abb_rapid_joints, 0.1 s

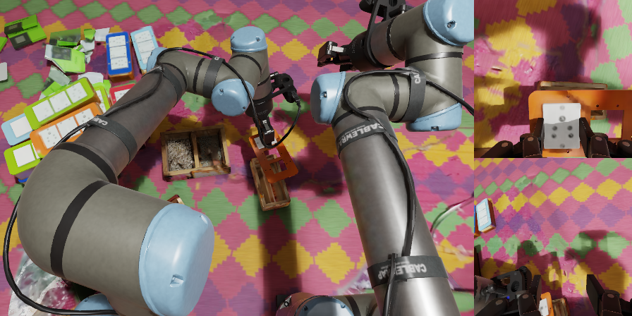R joints -86 -80 -105 -56 104 11, 537 -260 388, 47 26 -84, 1 -96 -29, 54. L joints -107 -109 -94 -77 75 55, 467 -127 161, -24 -22 -94, -91 -29 30, 42. Camera 25 -36 974, 42 -2 -91, 1 -100 2
T_ROB_R: MoveAbsJ [-86.0,-80.2,-104.8,-56.0,104.1,11.4], vmax, fine, tool0;
T_ROB_R: g_MoveTo 53.9;
T_ROB_L: MoveAbsJ [-107.2,-108.8,-94.1,-77.1,75.3,55.4], vmax, fine, tool0;
T_ROB_L: g_MoveTo 41.5;

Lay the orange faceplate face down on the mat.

T_ROB_R: MoveAbsJ [-91.0,-81.8,-111.6,-45.5,121.1,16.4], vmax, fine, tool0;
T_ROB_R: g_MoveTo 54.3;
T_ROB_L: MoveAbsJ [-98.6,-115.0,-83.6,-98.2,59.6,64.0], vmax, fine, tool0;
T_ROB_L: g_MoveTo 16.6;
